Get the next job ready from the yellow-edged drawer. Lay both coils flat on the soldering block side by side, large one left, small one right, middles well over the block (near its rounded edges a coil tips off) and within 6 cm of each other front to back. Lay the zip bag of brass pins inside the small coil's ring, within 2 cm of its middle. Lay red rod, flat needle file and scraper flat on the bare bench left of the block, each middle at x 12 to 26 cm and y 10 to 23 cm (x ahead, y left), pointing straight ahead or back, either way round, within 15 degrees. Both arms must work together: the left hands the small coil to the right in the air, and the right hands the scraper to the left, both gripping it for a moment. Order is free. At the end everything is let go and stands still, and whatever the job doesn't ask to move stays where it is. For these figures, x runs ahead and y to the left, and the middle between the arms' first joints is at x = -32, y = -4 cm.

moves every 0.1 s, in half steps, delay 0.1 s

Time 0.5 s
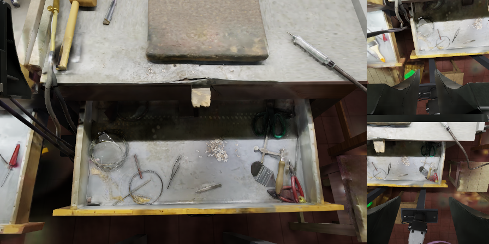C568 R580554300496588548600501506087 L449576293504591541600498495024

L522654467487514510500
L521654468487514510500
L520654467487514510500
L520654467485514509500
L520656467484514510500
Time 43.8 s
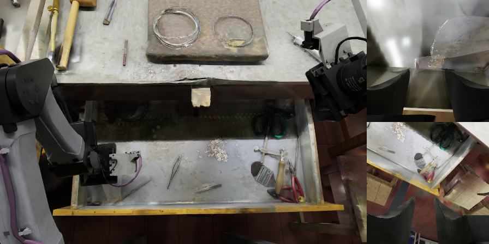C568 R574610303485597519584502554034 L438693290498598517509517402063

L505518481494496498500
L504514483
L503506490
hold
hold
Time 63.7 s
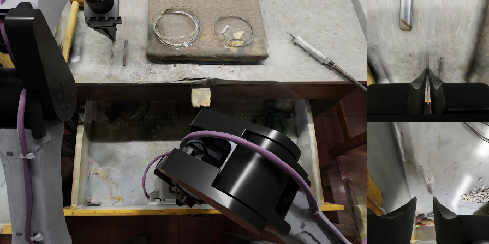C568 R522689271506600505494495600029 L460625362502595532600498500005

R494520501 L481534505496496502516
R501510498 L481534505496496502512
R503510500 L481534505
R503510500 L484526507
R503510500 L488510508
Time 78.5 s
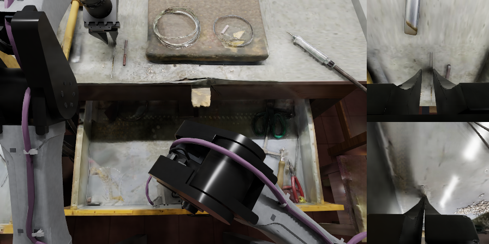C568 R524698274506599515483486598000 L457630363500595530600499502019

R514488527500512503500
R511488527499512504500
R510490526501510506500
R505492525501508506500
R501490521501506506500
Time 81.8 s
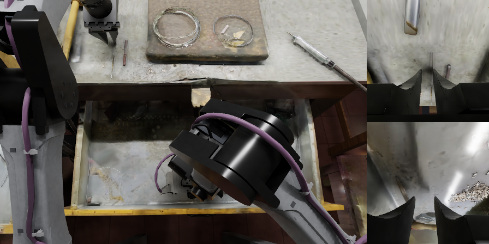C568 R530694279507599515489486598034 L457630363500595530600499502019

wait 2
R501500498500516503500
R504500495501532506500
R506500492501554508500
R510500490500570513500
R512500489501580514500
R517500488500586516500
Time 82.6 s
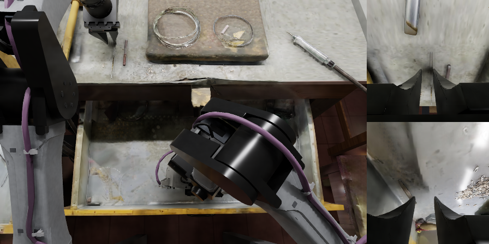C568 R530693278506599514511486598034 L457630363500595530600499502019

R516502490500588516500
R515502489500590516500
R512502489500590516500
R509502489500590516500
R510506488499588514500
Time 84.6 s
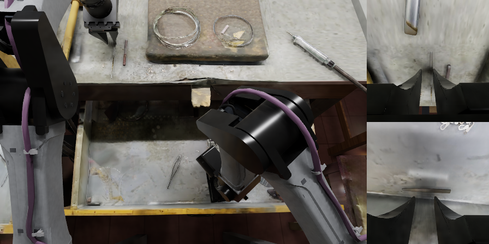C568 R536697270497599513599501516034 L457630363500595530600499502019

R507502501
R503500503
hold
hold
hold
R501502514
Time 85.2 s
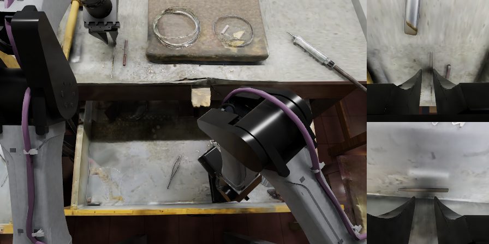C568 R537697270498599512599500514034 L457630363500595530600499502019

R500504526
R497504526
R495502519
R496500507500494500500
R498500506
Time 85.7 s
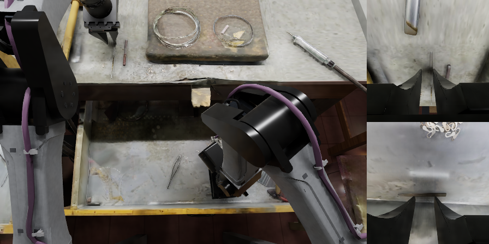C568 R537697273499599512599500512034 L457630363500595530600499502019

R496500507
R495500509
R496500505
hold
hold
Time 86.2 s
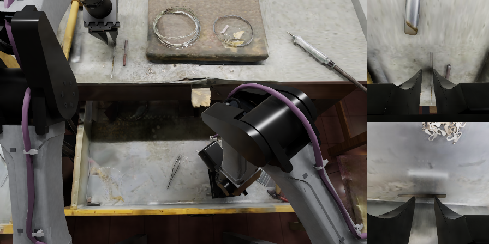C568 R537698273499599512599499514034 L457630363500595530600499502019

hold
hold
R497504500
R499506502
R500510500
R501510498
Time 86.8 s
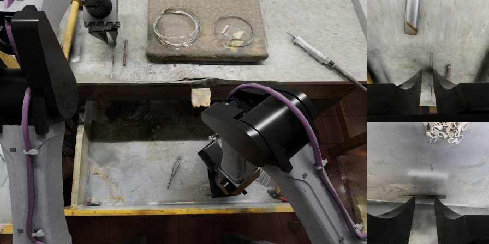C568 R537698274499599512599499514034 L457630363500595530600499502019

R501510498
R503508505
R505506512
R506504518
R508502525
R511498530
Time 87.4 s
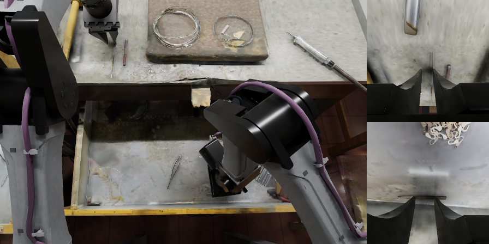C568 R537698274498600509599501514034 L457630363500595530600499502019

R512492536507500498500
R511490543510500498500
R506490546510498498500
R502488551511498499500
R500488554511498499500
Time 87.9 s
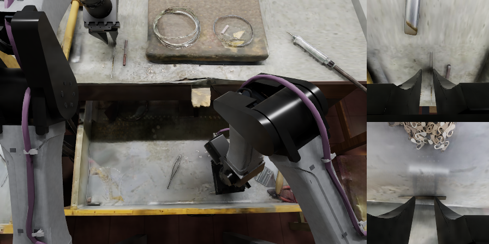C568 R540698275499600506599500513034 L457630363500595530600499502019

R497488554513498500500
R494486557514498501500
R491486555514498501500
R491488558514500501500
R491486558514500501500
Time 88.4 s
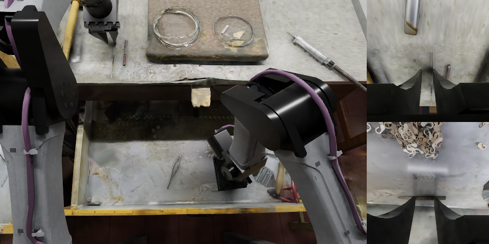C568 R542698277500600506599499514034 L457630363500595530600499502019

R491486558514500501500
R488486555516500503500
R487488551516498503500
R486488545513498503500
R486488545513500503500
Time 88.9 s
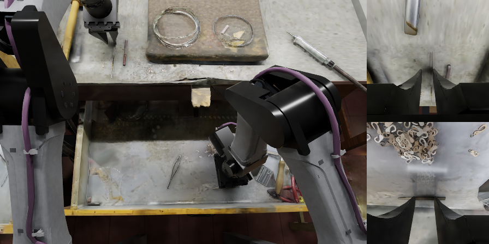C568 R543698279500600505599499514034 L457630363500595530600499502019

R500500500500500500500
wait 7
R498498509502506501500
R497498513500514503500
R496498520500520503500
R492498525502524504500
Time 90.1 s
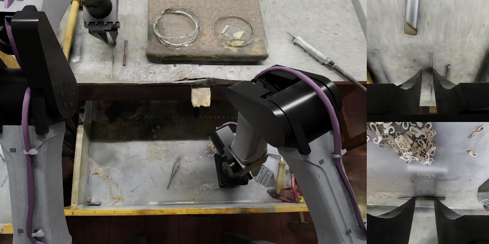C568 R543698279500600505599499512034 L457630363500595530600499502019

R490498528503526505500
R487498531502528507500
R486498530503522505500
R485498531505522507500
R482498534505522507500
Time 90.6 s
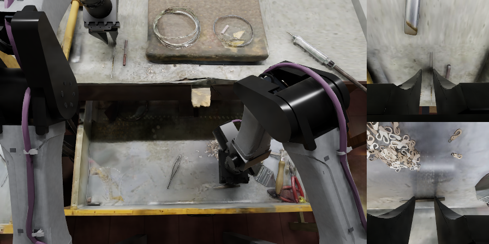C568 R544698281500600503600500499034 L457630363500595530600499502019

R485498531505518507500
R488498521503514505500
R488500521503510505500
R488500518505508504500
R488502518505506504500
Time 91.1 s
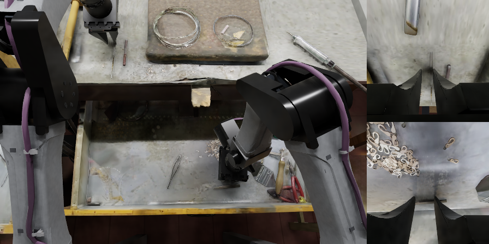C568 R543698283499600504600501493034 L457630363500595530600499502019

R500500500500500500500
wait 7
R498486499
R498470493
R496470492501484498500
R495472493503468497500
R495478493504448493500
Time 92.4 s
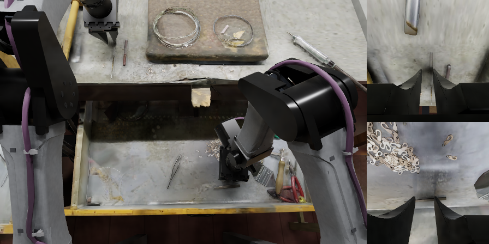C568 R543696283499600505600502495034 L457630363500595530600499502019

R496480486503430490500
R496480486505422488500
R496482486507418488500
R499482486506416487500
R498484490507414488500
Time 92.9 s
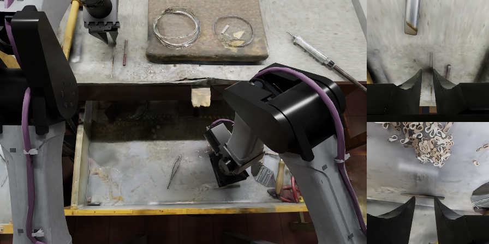C568 R541695280501600507594497534034 L457630363500595530600499502019

R497482495507414488500
R494482495507414488500
R489484491506414487500
R485486490503414487500
R483488489503416487500
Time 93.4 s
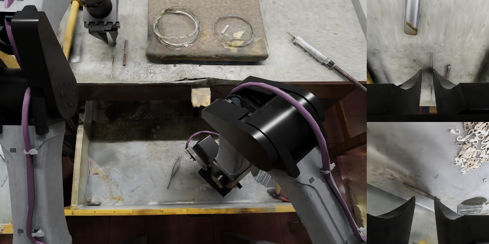C568 R539694278503599511564490576034 L457630363500595530600499502019

R483492486503416487500
R486494486501424486500
R493496484500434484500
R499498486500448487500
R503500487499460489500
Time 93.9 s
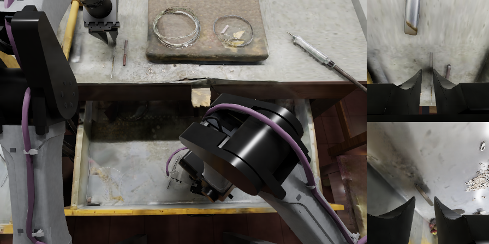C568 R534694276503599514524486596034 L457630363500595530600499502019

R509500486499474492500
R511500486498484493500
R513502485497490495500
R515502481495492493500
R515502481495492493500
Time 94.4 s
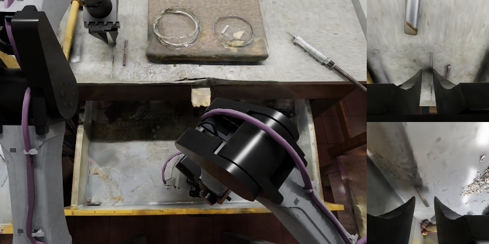C568 R533694277502599515512484598034 L457630363500595530600499502019

R511502483497494495500
R510502488498496496500
R509502492
R505500497
hold
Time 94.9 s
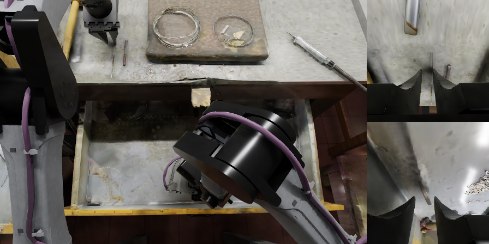C568 R534694274504599514509486599034 L457630363500595530600499502019

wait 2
R506506499
R513512497
R513518497
R510520500
R505514504
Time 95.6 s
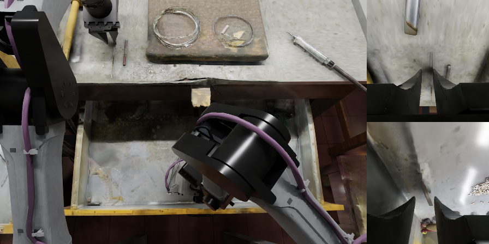C568 R536696273505599514508486599034 L457630363500595530600499502019

R498506509
R493502512
R493502512
R493502512
R493502512
R493502512
R492502509
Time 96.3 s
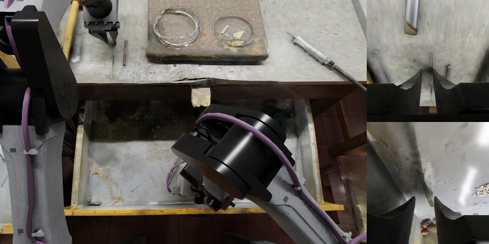C568 R537697273505599514508486599034 L457630363500595530600499502019

R495502503
R497500500
hold
R500504500
R499508502
R499510502
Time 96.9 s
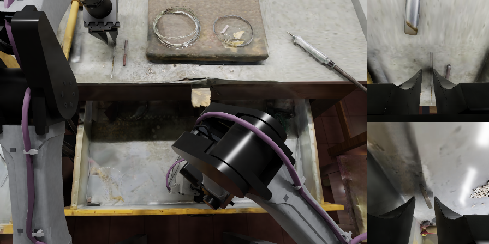C568 R536697274505599514508485599034 L457630363500595530600499502019

R499510502
R499510502
R499510502
R500500500
hold
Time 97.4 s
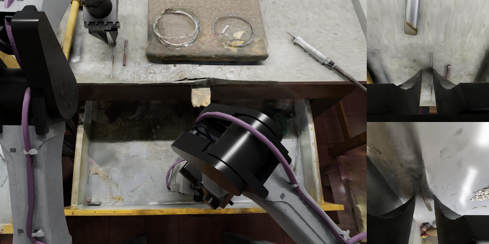C568 R536699274505599514508485599034 L457630363500595530600499502019

R500498500
R500496500
R500494497
R500492497
R500492497
R500490497
R500488497
R500488497
R500488497500500500467
R500488497500500500467
R498488499500500500485
R494488501502500501492
R492490504502500501492
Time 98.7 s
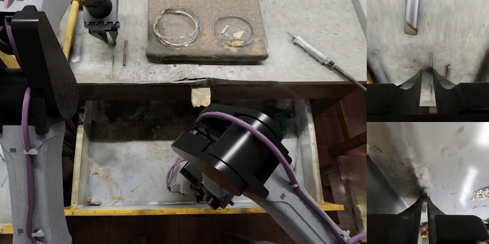C568 R536698274505599514508485599009 L457630363500595530600499502019

R495492503502500501492
R496496502
hold
hold
hold
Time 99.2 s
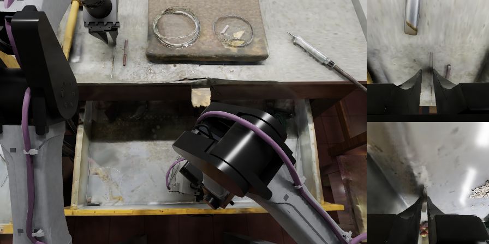C568 R536697275504599515508485598009 L457630363500595530600499502019

R502472504500504500492
R505444509497508500492
R485404524496530505492
R469382531494550508492
R450366539495566512492
R433362546496574517492
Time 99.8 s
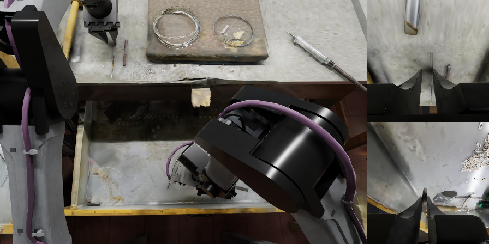C568 R537680275512599507521490597009 L457630363500595530600499502019

R428362550496578517492 L500480503506500499500
R427362548496580517492 L501460508508500499500
R426366556494582516492 L501428508516500500500
R425366563493584518492 L501392511523500501500
R431390568499584517492 L509384471531508497512
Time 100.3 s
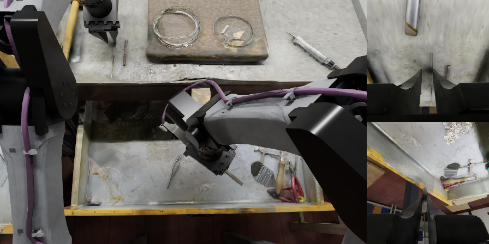C568 R528649283511599495563497577009 L457628363500595532600499502019

R438412566506584515492 L516394433536516494512
R446430559507584511492 L525426375531524494508
R452436559506586508492 L533456353528530492500
R453440567506586508492 L537480339523534491500
R456446570505586507492 L540490338522538492500
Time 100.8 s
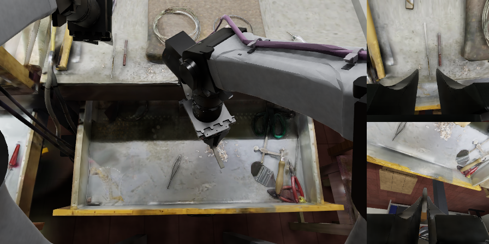C568 R520630294504600493593499536009 L460614346507584554600497493031

R457456571503586505492 L541488342525538492500
R458466569500586503492 L543486347526538490500
R451478563500586503492 L546488346528540492500
R442486558500586503492 L549490349529540490500
R436498546500578503492 L575498368532542490500
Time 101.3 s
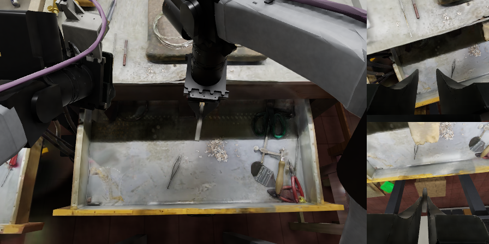C568 R514618306499600497599500486009 L466612312522572565596495473031

R435508538499572502492 L600504388533544488500
R447514526497558500492 L616514425526542490500
R452518517497544500492 L613524453519534492500
R463518511497528500492 L587524476511520493500
R474518507497516500492 L556530482503508497500
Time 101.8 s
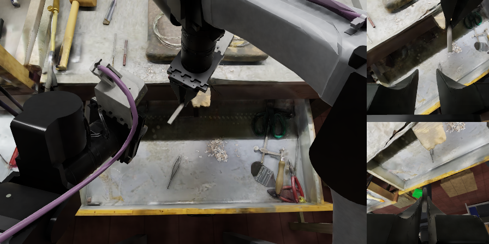C568 R506616312498600499587501450009 L486611296546553571584500446031

R482518506497508500492 L525526489
R485518506 L508520491
R485518506 L498514493
R488518505 L498512493
R490516502 L501512493
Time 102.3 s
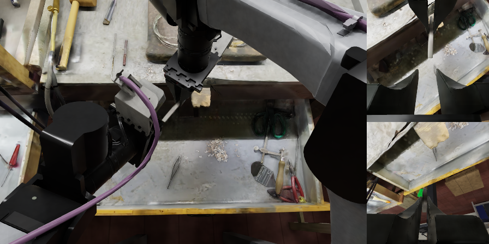C568 R505617312498600499584501446009 L491613295548552571583500444031

R493510502 L501512493
R495502503 L501510493
R496500502 L500506497
hold
hold
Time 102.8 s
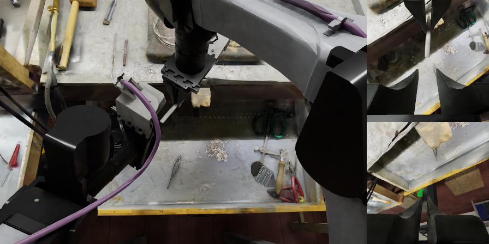C568 R504618312498600498584500446009 L491614294547553571583499445031

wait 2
L513502519500504500500
L525502536500508500500
L531504544500510500500
L535490552504510498500
L536488548507510498500
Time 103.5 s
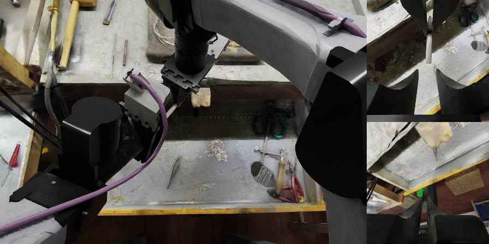C568 R504618312498600498584500446009 L493618299547555569583498444031

L534494541507508498500
L527490527504508498500
L516484518504506498500
L513478516507504498500
L511480515507504498500
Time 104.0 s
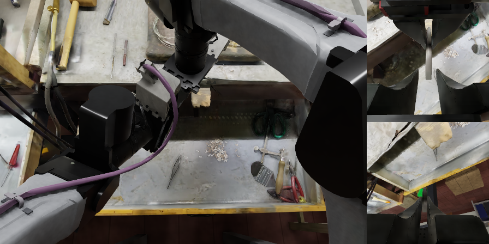C568 R504618312498600498584500446009 L496620303548555568582498443031

L510480513507504498500
L508482512504504498500
L508484512
L506488508
L503498500
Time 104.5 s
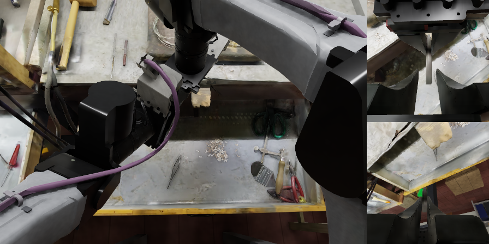C568 R504618312498600498584500446009 L497617305550552569582499442031

L500502497
L498502499499500502468
L498502499499500502468
L499500502500500500486
L499500502500500500491
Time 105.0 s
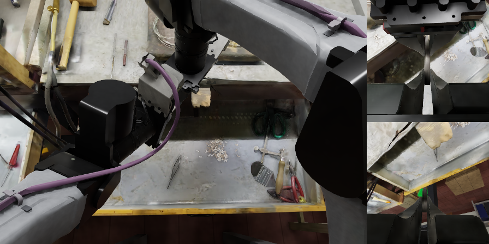C568 R504618312498600498584501446009 L498617305551553568581499441009

L500500500500500500491
L500500500500500500491
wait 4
R500500500500500500520
R500500500500500500520
R500500500500500500516
hold
hold
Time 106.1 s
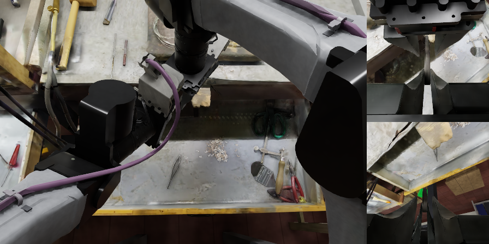C568 R504618312498600498584501446027 L498618305551553568581499441009

hold
R519482521501496498500
R537464540503490500500
R572446541507482501500
R610438536513478500500
R646434501514472499500 L467500525500486500491
R664422474518466500500 L435500548500474500491
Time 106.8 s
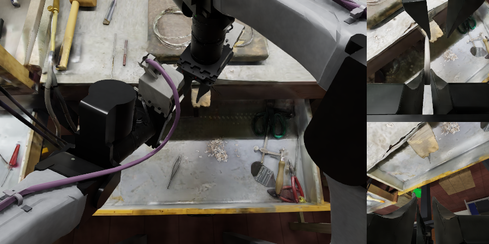C568 R515615314500600494587497451027 L498618305550553568581499441009

R662426452521464499500 L395502577497456500491
R659440436520462498500 L374500593497448500491
R642460431517464496500 L362500602499442502491
R626472435514466496500 L358502601497440500491
R595478454511472496500 L359504596497438500491
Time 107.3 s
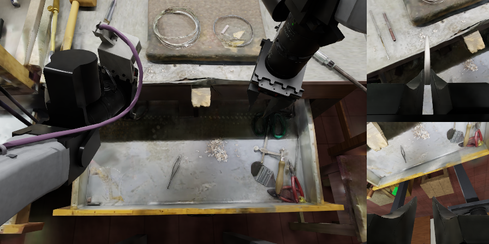C568 R544606302499600501594501466027 L476618322529554579594499466009

R574480467511476496500 L360504595497438500491
R545484486510484498500 L383520582497448500491
R527486496510490498500 L403536573497460500491
R517488504510494498500 L435550558499474502491
R515488504507496498500 L455550548500482500491
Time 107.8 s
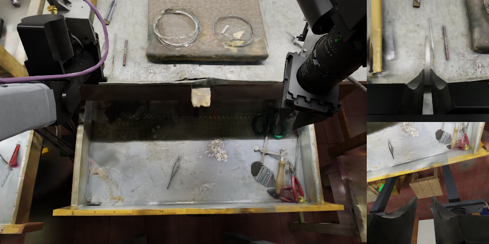C568 R554604296499600503597501477027 L455622340505556583600499495009

R515488504507498498500 L470542530502488501491
R515488504508500499500 L477536515502490501491
R512488505507500498500 L481522505502490501491
R509492502 L482516500499492502491
R504498501 L481514495497492500491
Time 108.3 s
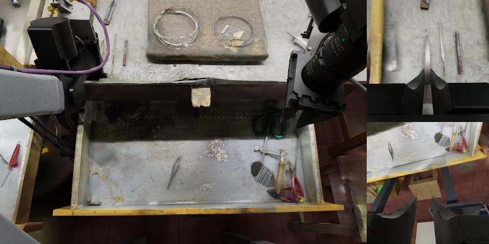C568 R555603296500600506598501478027 L452628346503555584600499498009

L482514493497492500491
L482514493497492500491
L484514494497492500491
L485514493497492500491
L488514493496494502491
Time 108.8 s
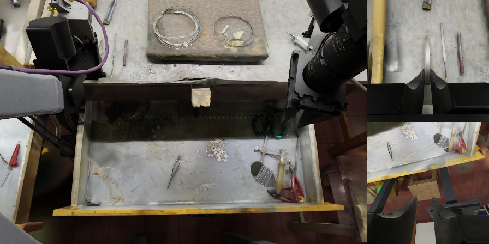C568 R556603296500600506598501478027 L451628346502554584600498499009

L491514492496494502491
L494512492
L496512492
L496512492
L498506496497500500515
